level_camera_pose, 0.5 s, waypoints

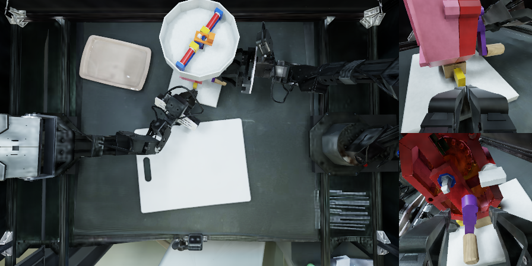R 57 598 211, -97 15 17, 22 48 85, 50. L -13 674 152, 54 35 77, 82 -1 -57, 0. Camera 701, 1 100 3, 100 -1 0
R514650303403515517522548585050 L497668288554535577582499443000

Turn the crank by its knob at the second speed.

R519656298404519522526521594050 L496672289553538576582499443000
